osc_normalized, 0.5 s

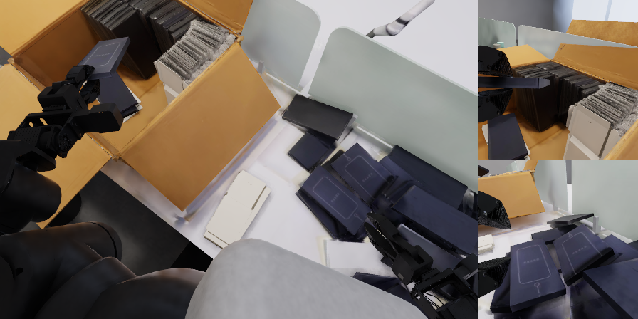R 412 -159 139, 42 77 -49, -29 -40 -87, 40. L 262 589 336, 74 51 -44, -29 -35 -89, 15. Camera 132 63 900, 27 20 -94, 59 -81 0

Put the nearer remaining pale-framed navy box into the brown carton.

[0.052, -0.184, -0.442, -0.119, 0.049, -0.011, 0.11, 0.097, 0.559, -0.566, -0.101, 0.268, 0.558, 0.81]
